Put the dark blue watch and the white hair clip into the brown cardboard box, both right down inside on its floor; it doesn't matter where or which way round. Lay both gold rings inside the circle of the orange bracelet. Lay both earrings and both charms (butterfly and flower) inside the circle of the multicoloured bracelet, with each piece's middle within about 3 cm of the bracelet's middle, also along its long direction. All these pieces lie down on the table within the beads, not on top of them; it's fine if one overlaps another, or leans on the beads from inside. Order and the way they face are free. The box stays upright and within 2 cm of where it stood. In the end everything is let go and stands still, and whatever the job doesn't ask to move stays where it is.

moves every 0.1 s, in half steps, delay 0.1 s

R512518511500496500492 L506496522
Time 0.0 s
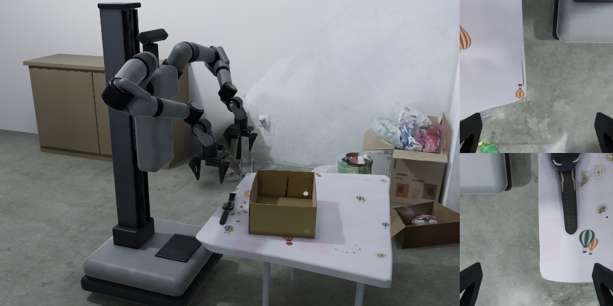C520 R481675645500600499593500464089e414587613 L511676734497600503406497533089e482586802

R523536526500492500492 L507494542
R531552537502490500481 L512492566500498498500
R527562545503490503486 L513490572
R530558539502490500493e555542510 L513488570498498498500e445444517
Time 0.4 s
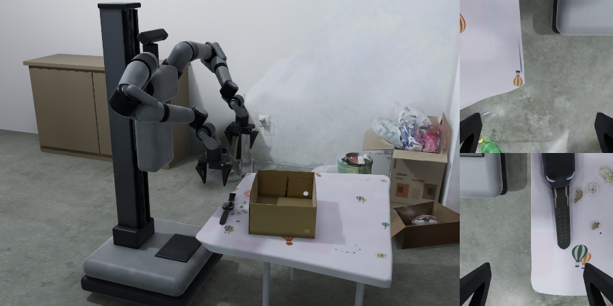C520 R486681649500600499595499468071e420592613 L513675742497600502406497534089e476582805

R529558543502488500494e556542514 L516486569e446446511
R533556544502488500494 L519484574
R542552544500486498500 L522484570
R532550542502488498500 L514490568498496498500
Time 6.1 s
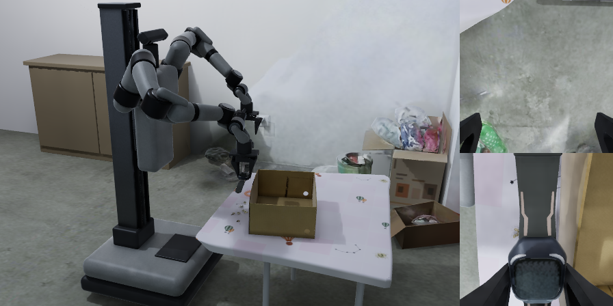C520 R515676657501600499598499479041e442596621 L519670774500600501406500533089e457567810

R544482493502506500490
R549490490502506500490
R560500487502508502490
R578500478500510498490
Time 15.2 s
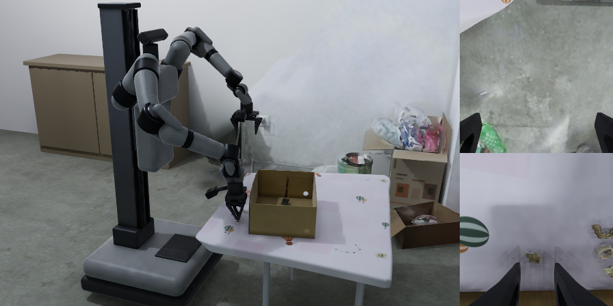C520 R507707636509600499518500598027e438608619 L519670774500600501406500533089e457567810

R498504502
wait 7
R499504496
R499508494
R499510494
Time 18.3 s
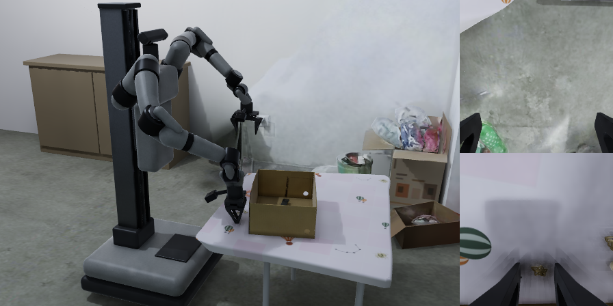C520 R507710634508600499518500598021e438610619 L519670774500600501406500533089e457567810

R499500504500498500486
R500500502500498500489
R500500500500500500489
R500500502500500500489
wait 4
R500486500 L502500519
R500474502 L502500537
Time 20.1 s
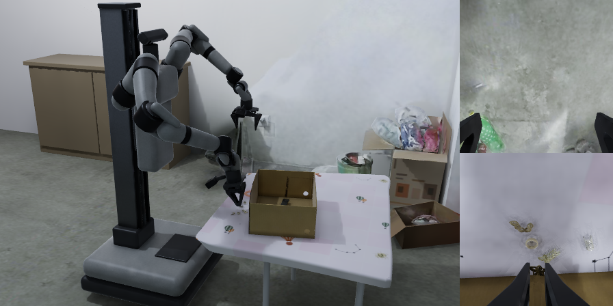C520 R508702653518598495525500597012e436607618 L520670789500600500405500533089e452564810

R501498560497508493490
R498498575497508493490
R497500559
R501500553499504494490
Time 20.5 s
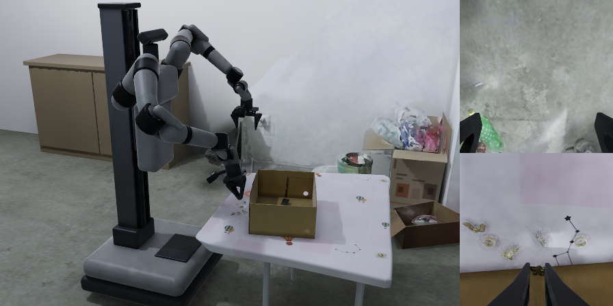C520 R510700664524597493529500596012e437609619 L520670789500600500405500533089e452564810

R506498559496508491490
R502498576496508491490
R503498562499504494490
R511500554499504494490
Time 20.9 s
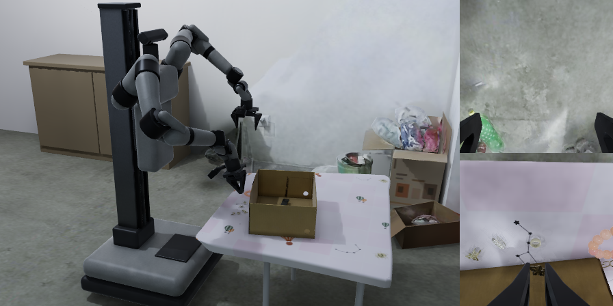C520 R511700676529595490534500594012e440614622 L520670789500600500405500533089e452564810

R517502555495506493490
R519502574495506493490
R511502554497504495490
R521504545497506495490
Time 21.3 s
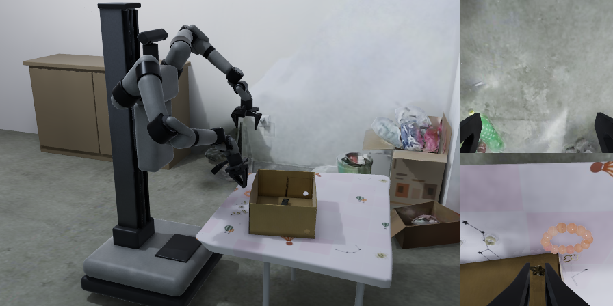C520 R515699688534593487538499593012e445620627 L520670789500600500406500533089e452564810

R531508546495508493490
R537508563496508491490
R521504552497502493490
R528506543
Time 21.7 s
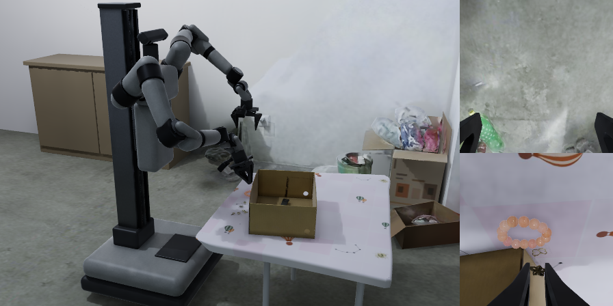C520 R521699697539591483542499591012e451625634 L520670789500600500406500533089e452564810

R540510541
R551512550
R538500543
R537502539
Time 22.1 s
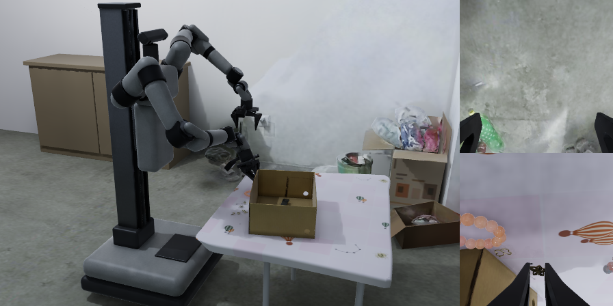C520 R529701706539590482543499591012e458628643 L520670789500600500406500533089e452564810

R545510538
R557512547
R540500543
R540502543
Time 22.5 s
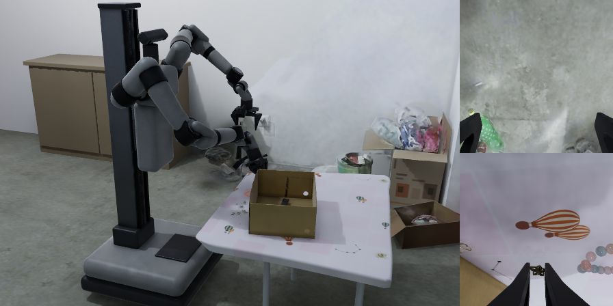C520 R538702712538590481543501590012e464630654 L520670789500600500406500533089e452564810

R548508543
R555510547
R539498545
R532502540
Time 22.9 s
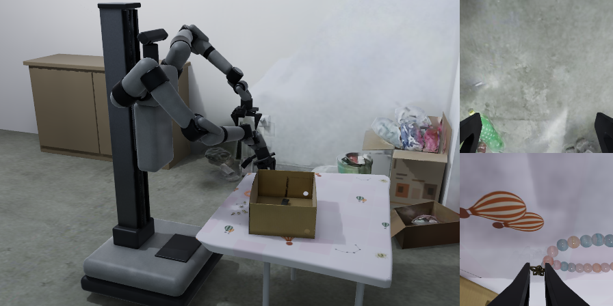C520 R547704720538590481543501590012e469629665 L520670789500600500406500533089e452564810

R532510530
R528516522
R522506529
R517502524
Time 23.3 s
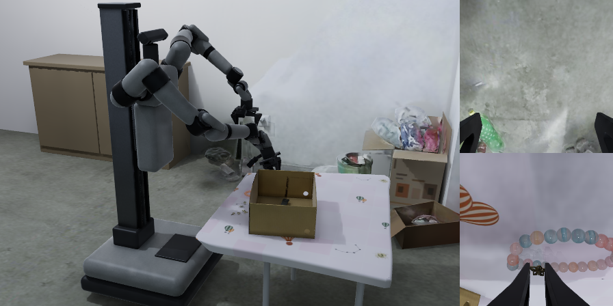C520 R553705724539590481543501590012e472627675 L520670789500600500406500533089e452564810

R512508513
R507514508
R505516505
R505512507
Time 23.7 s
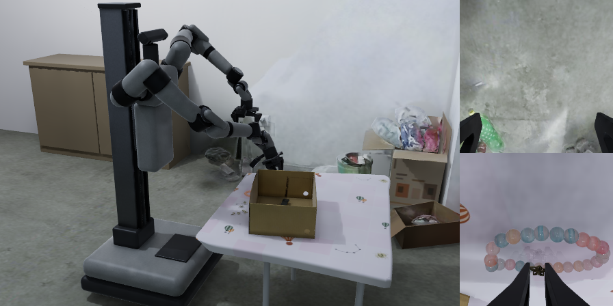C520 R556707726539590481543500590012e473626681 L520670789500600500406500533089e452564810

R505510507
R505510505
R503512505
R501508504
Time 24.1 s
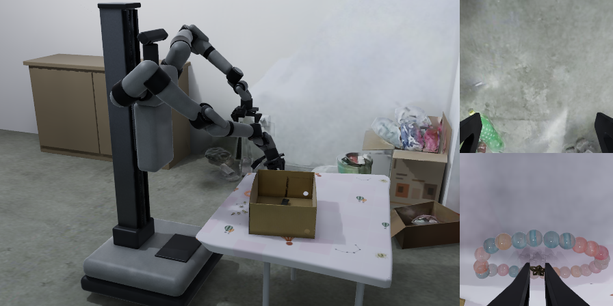C520 R557708727539590481543500590012e474624684 L520670789500600500406500533089e452564810

R499506506
R497504503
R496506501
R496506501
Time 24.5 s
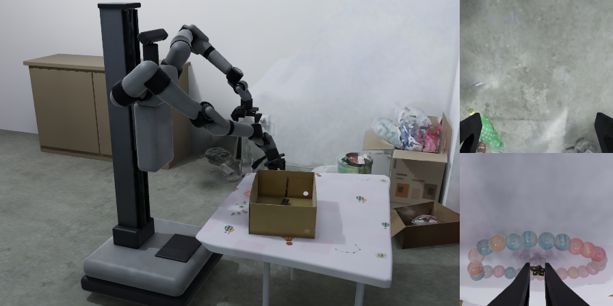C520 R558709727539590481543500590012e474624686 L520670789500600500406500533089e452564810

R496506499
R498504500
hold
hold
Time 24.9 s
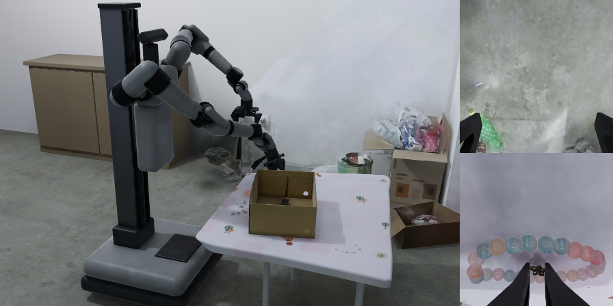C520 R557709727539590482543500590012e474624686 L520670789500600500406500533089e452564810

hold
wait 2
R500500502500500500514
R500500502500500500509
R500498502500500500507
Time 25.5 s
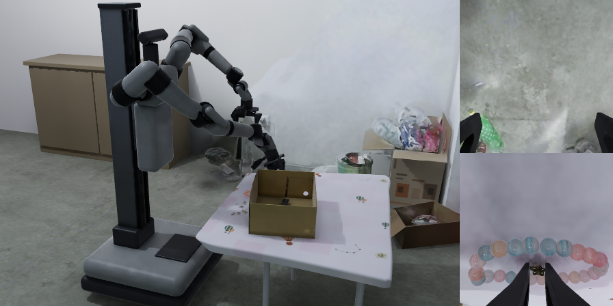C520 R557709727539590482543500590016e474624686 L520670789500600500406500533089e452564810

hold
hold
hold
R496488499
R493476503
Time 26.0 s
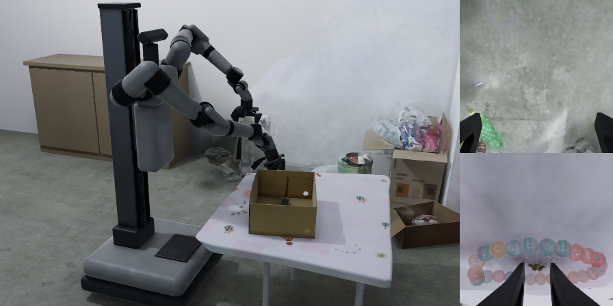C520 R557709728538591482542499591020e474624685 L520670789500600500406500533089e452564810

R473470484500496502500
R453470461497494503500
R461486455495496503500
R461500444495498503500
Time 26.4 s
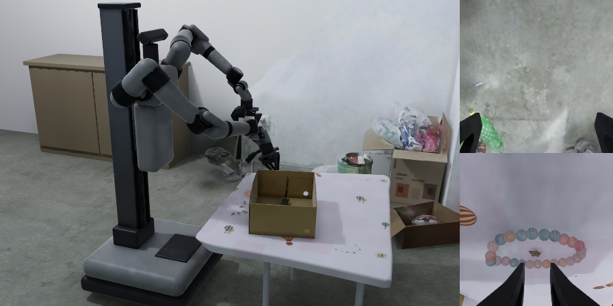C520 R551702729538592487538498592020e472626673 L520670789500600500406500533089e452564810

R448498450499494504500
R435494449499490506500
R463500455497496503500
R463500455497496503500
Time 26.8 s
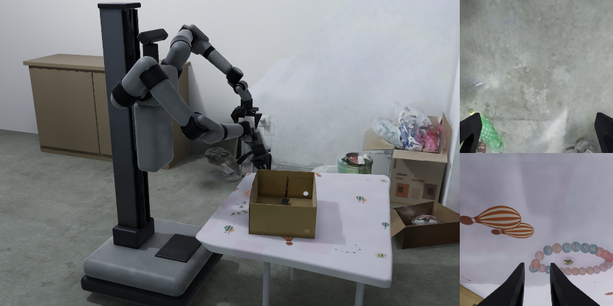C520 R541702721536593489533498594020e468627659 L520670789500600500406500533089e452564810

R448496458499492504500
R436492453499490506500
R460500457497496503500
R463500455497494503500
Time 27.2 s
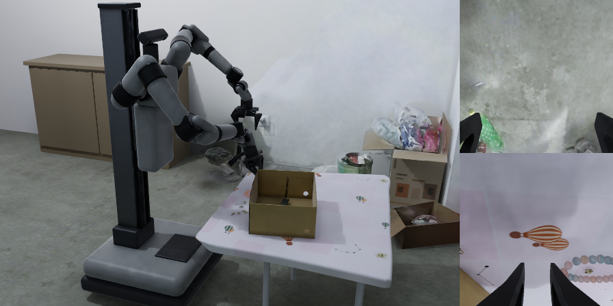C520 R531701714534594491528499596020e463625648 L520670789500600500406500533089e452564810

R450496456501490506500
R439494450503488507500
R463502455499494504500
R465502454499492504505
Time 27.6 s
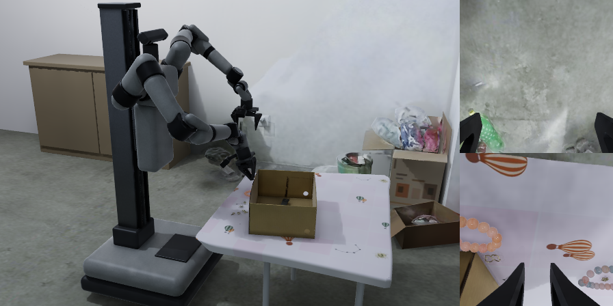C520 R523700706532595493523499597020e458620639 L520670789500600500406500533089e452564810

R462500451501490504505
R453500433499488506500
R470502448497494505500
R478502450499494504500
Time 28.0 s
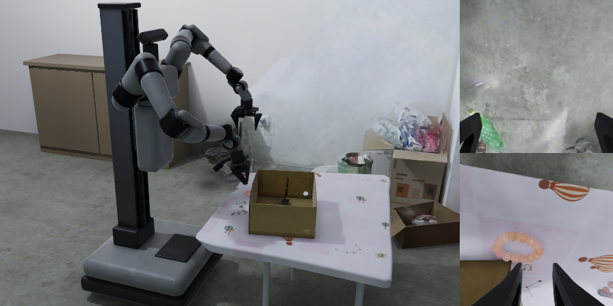C520 R516700696529595495517500599024e453615632 L520670789500600500406500533089e452564810

R479502446501490504500
R474504423499488506500
R482504441497494503500
R490504445499494504500
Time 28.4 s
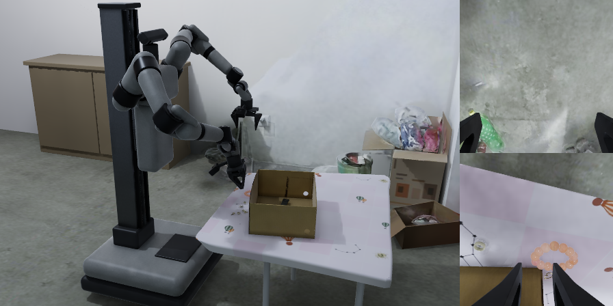C520 R512700686526596497511500599024e449610627 L520670789500600500406500533089e452564810

R489508438501490506500
R491508418499490506500
R496506434495496503500
R496502442498494502500
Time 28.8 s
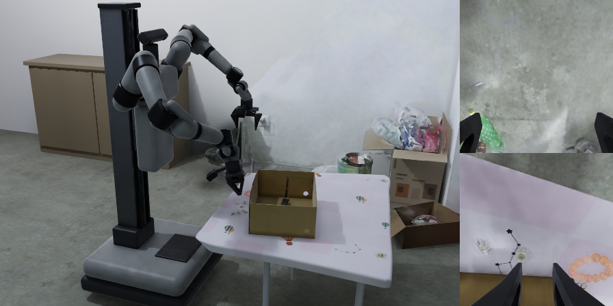C520 R509702675523597499505499600024e445606624 L520670789500600500406500533089e452564810

R497502440499490504500
R496506417499490506500
R500502434
R500500451498496502500
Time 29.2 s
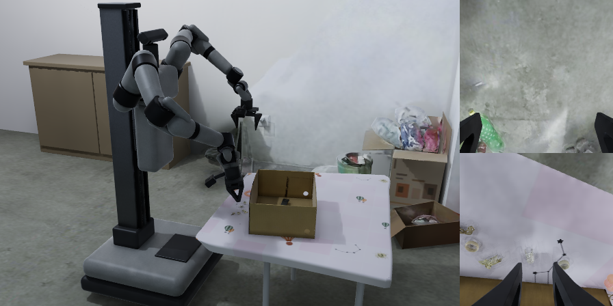C520 R508704663519598501498500600024e443603622 L520670789500600500406500533089e452564810

R499500457500494502500
R502500451500494502500
R503498458
R502498464498496500500
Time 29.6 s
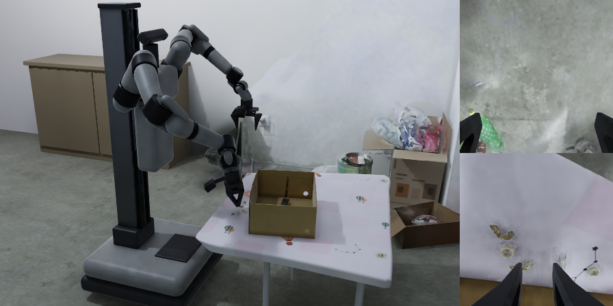C520 R507704656518598502494499600024e442602621 L520670789500600500406500533089e452564810

R501498476
R503502484
R505506489
R504510491
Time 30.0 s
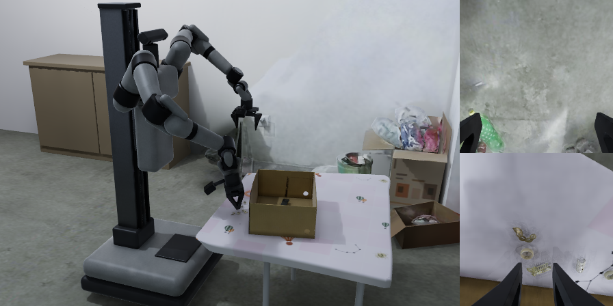C520 R507705652518598501492500600024e442601621 L520670789500600500406500533089e452564810

R504510493
R502512498
R504512501502498500500
R504510501
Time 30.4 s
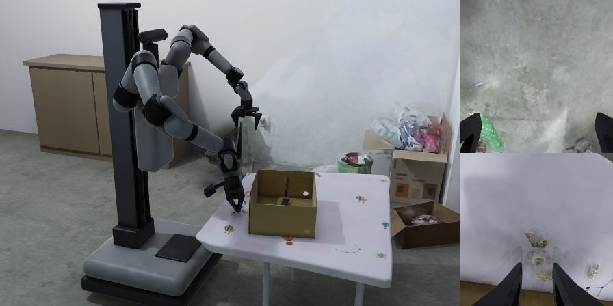C520 R507707650517598501492501600024e442602621 L520670789500600500406500533089e452564810

R504506501
R502502502
hold
hold
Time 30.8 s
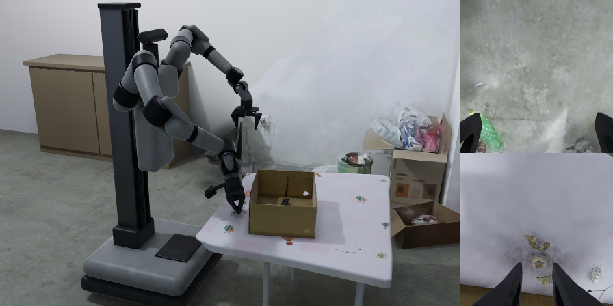C520 R508708650518598501492500600024e442603622 L520670789500600500406500533089e452564810

hold
R502506500
R502510502
R501512504
R503510505
R503506503500500500475
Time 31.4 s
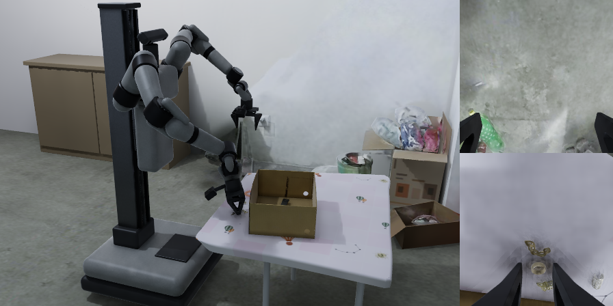C520 R508710650517599501492500600024e443604622 L520670789500600500406500533089e452564810

R502502500500502500475
R501500504502500500487
R502500502500500500490
R502500502500500500490
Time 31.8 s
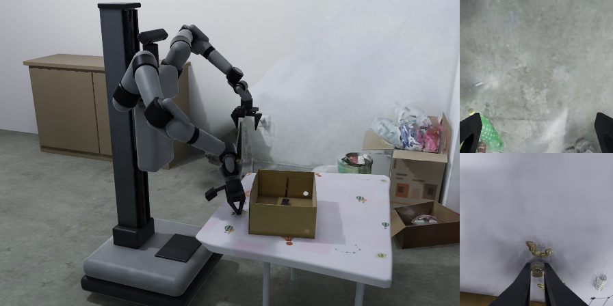C520 R508710650517599501492500600011e443604622 L520670789500600500406500533089e452564810

R500500502500500500490
hold
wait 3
R498488500
R496476499
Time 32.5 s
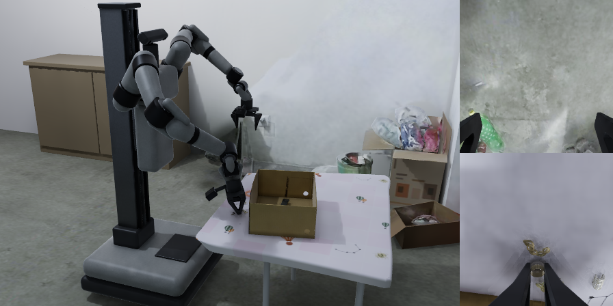C520 R508710650517599502492500600011e443604622 L520670789500600500406500533089e452564810

R496464518501508496490
R501456525497516493490
R504466548498526489490
R505478561496532489490
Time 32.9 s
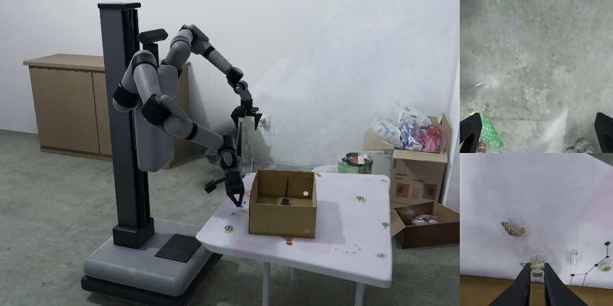C520 R508703656520598501500499600011e441601621 L520670789500600500406500533089e452564810

R499490541497520493490
R501494543499520494490
R503496554498528491490
R497498553501520494490
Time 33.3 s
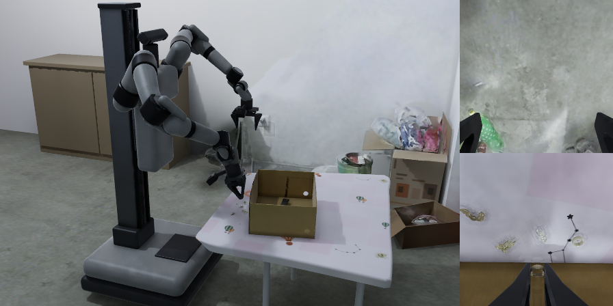C520 R511700664527596494519501598011e441602621 L520670789500600500406500533089e452564810

R504504558501516496490
R516506557495524493490
R510508555497520493490
R510510568499520494490
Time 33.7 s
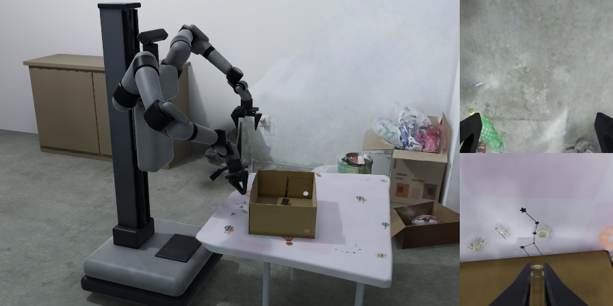C520 R514700674531594488534500594011e443608623 L520670789500600500406500533089e452564810

R518512557495528493490
R513512544497520493490
R507512542499512496490
R509512526495514497490
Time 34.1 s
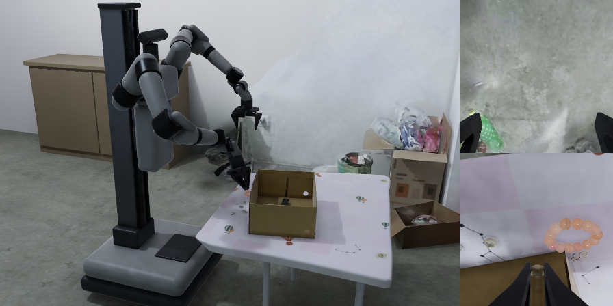C520 R517701685534593483548499588011e448616628 L520670789500600500406500533089e452564810

R511510527495514497490
R507508532499510496490
R504508519498508498490
R503512507498506500490
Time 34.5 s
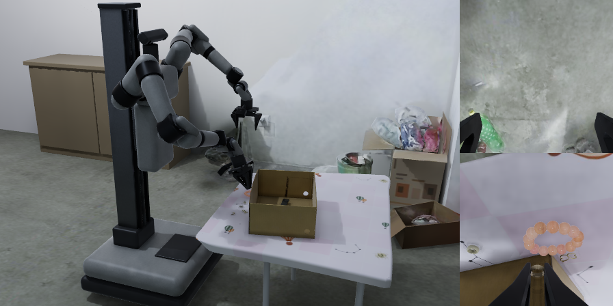C520 R519702689535591478555499583011e451621632 L520670789500600500406500533089e452564810

R502514502
R502516500
R502514500498502500490
R503512503
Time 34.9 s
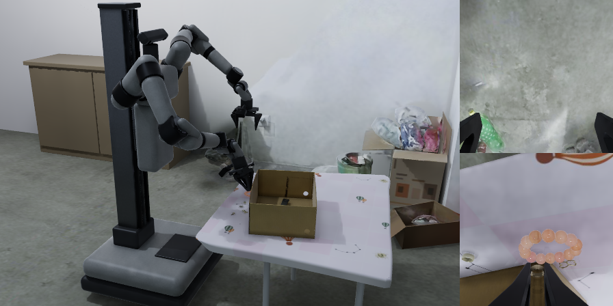C520 R520705690534591477557500582011e452623634 L520670789500600500406500533089e452564810

R503512503
R502508502
R500504500
hold
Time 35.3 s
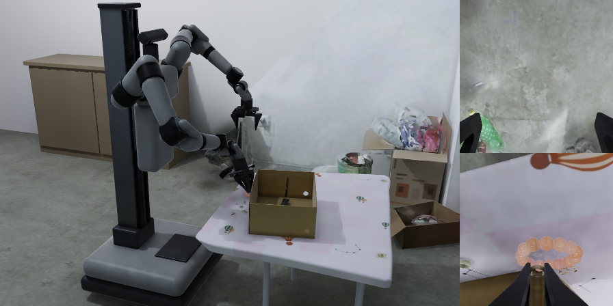C520 R520706690534591476558500582011e452624635 L520670789500600500406500533089e452564810

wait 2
R499504504
R497506505
R497506505
R497502503
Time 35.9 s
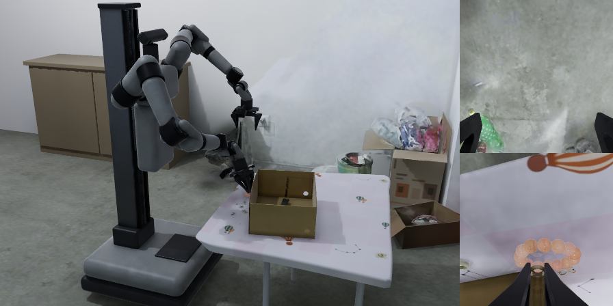C520 R520707690534591476558500582011e452624635 L520670789500600500406500533089e452564810

R500500502500500498514
R498500502500500498507
R498502502500500500505
hold
